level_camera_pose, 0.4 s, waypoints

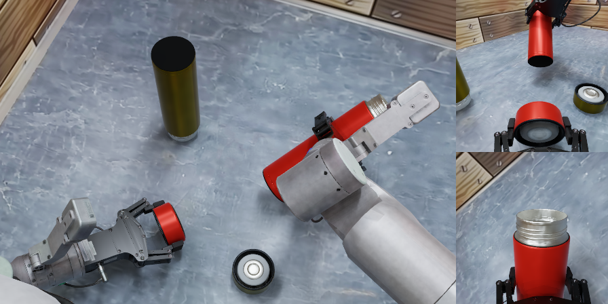R 177 729 410, 30 74 61, 59 36 -72, 66. L -93 805 301, 87 25 43, 45 0 -89, 66. Camera 865, 1 88 47, 100 -1 0
R544682353530574561559536428066 L477701325587525543545500411066

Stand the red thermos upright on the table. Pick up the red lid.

R543679346534554577576533444025 L477701325587525543545500411024
